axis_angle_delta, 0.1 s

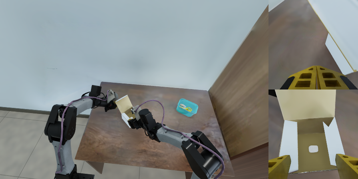R 367 11 76, 60 52 -61, 65 -76 0, 64. L 453 139 82, 28 -81 -52, -93 -36 6, 0. Camera -46 0 864, 64 3 -77, 8 -100 3

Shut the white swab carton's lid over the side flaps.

right position: 0.0 0.0 0.0; gripper: 6.3
left position: 0.8 -0.3 2.1; rotation: -0.51 -0.85 -0.13 4.4
